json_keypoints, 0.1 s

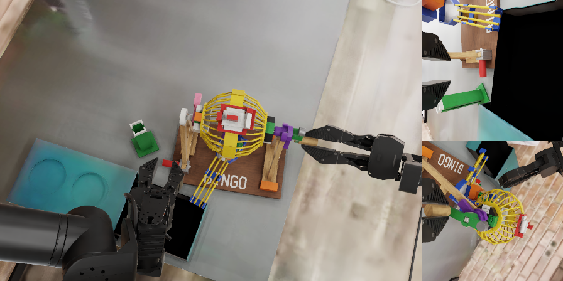R 450 -160 168, 33 90 -29, 85 -15 50, 17. L 406 136 134, 73 -8 -68, 17 98 7, 30. Camera 154 42 1013, 33 0 -94, -1 -100 0
{"right": {"points": [409.9, -268.2, 202.6, 433.8, -157.6, 158.4, 465.4, -163.3, 176.8]}, "left": {"points": [318.6, 145.2, 215.0, 410.3, 160.5, 135.3, 402.1, 111.7, 131.8]}}

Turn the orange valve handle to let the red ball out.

{"right": {"points": [406.9, -267.8, 202.8, 432.9, -157.8, 159.7, 459.6, -162.4, 175.2]}, "left": {"points": [318.2, 145.3, 214.8, 410.1, 160.7, 135.1, 401.8, 111.5, 131.7]}}
